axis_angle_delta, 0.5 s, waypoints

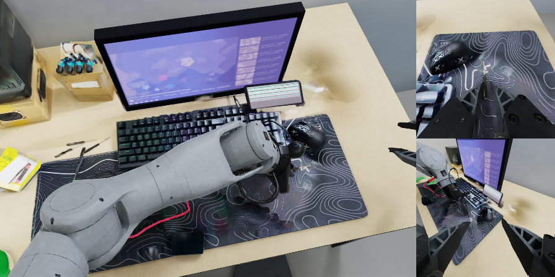R 308 -472 197, 58 58 -57, 71 -70 0, 69. L 338 -289 19, 1 -57 -82, -100 0 -1, 16. Camera 101 -23 806, 42 -8 -90, -19 -98 0

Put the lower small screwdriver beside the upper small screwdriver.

right position: 0.0 0.0 0.0; rotation: -0.63 -0.38 -0.67 0.1; gripper: 7.0
left position: 0.2 1.0 2.8; rotation: 0.10 -0.19 0.98 0.5; gripper: 2.6
